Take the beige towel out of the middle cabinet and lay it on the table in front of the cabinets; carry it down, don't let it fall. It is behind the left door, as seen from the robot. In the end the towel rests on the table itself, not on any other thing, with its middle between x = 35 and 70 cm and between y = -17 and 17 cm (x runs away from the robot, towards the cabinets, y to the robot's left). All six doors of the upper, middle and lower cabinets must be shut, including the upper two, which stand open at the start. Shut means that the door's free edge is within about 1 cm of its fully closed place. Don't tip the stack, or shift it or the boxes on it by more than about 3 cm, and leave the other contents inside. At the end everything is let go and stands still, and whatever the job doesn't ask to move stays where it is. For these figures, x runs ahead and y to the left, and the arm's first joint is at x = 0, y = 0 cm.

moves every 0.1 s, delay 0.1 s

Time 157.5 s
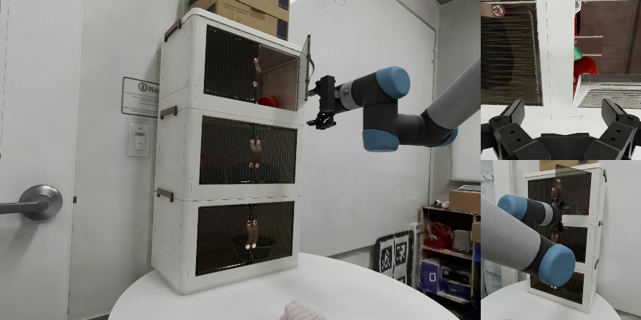C500 R551457476454507589497400506085

R478500511500498500500
R481500509
R482500509499498500500
R482500510
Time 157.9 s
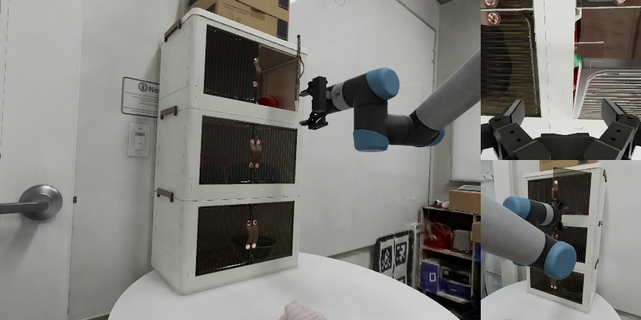C500 R546457478453507588496400506085

R481501511500498500500
R480501512
R479501513500498500500
R479500513
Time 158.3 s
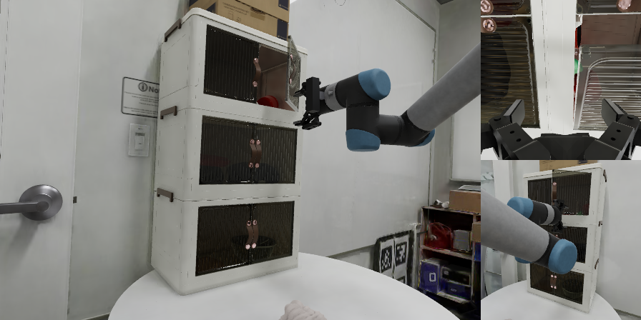C500 R541457481452507587496400506085

R479500513500498500500
R481500511
R483500511500498500500
R484500510
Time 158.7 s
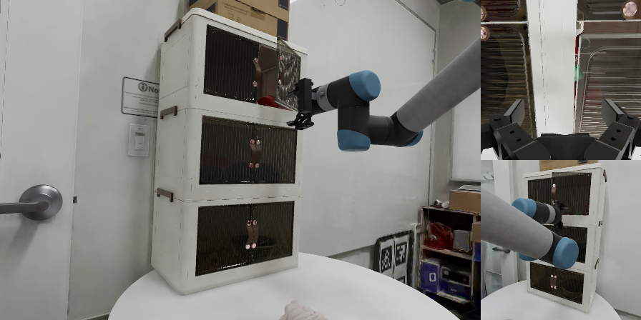C500 R536457484450507587496400506085

R485501510
R486501510
R488501509500498500500
R489500508
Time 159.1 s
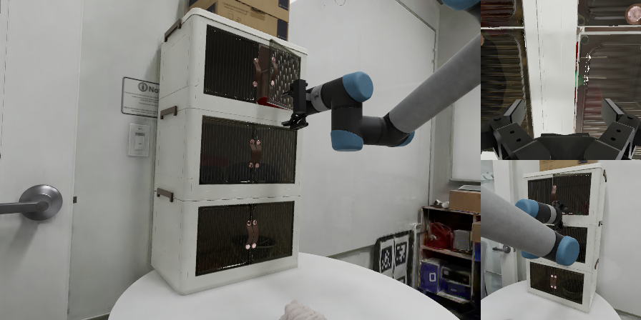C500 R532457487449507586496400506085

R490500507
R491500506
R491500506
R492501505
